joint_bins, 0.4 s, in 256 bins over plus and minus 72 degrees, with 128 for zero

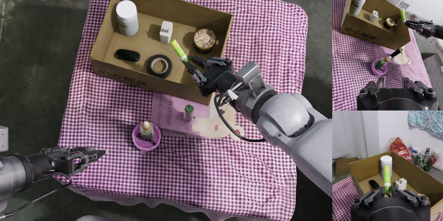R joints -9 50 -61 79 59 0 -7, 566 6 154, 49 71 -51, 82 -57 -1, 13. L joints 31 -10 57 -122 -101 -4 -6, 319 146 179, 49 -57 -66, -14 -80 58, 33. Camera 125 -39 1172, 30 6 -95, 20 -98 0

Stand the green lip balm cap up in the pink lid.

95 123 137 121 111 193 123 0 107 101 114 130 126 172 97 95
